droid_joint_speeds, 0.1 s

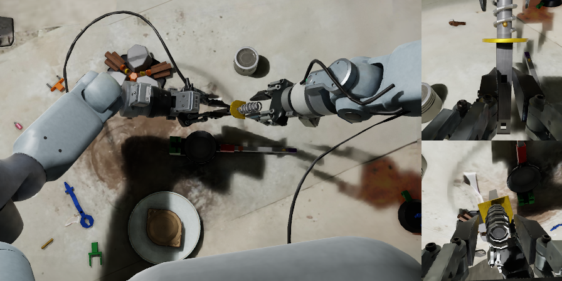R joints 28 47 -117 102 -105 1 0, 385 -108 190, 19 52 -83, -91 40 4, 39. L joints 23 -67 50 -47 -30 -33 52, 400 -64 136, -13 -91 -39, -98 19 -11, 15. Camera 117 19 1204, 20 -3 -98, -14 -99 0

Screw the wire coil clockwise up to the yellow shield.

[0.09, 0.11, -0.19, 0.00, -0.71, -0.16, -0.04, 0.61, 0.00, 0.00, 0.00, 0.00, 0.00, 0.00, 0.00, 1.00]
